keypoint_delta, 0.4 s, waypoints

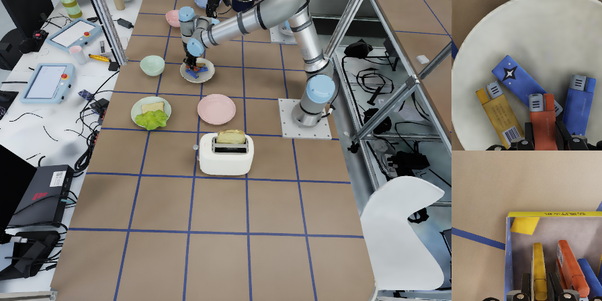R -62 923 1444, -25 97 -9, 34 0 -94, 20. L -138 962 1092, 3 100 3, -45 4 -89, 25. Camera 999, 5 87 49, 100 -5 0

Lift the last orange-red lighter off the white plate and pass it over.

R501490498498500508503500494 L501492500512500522489502478
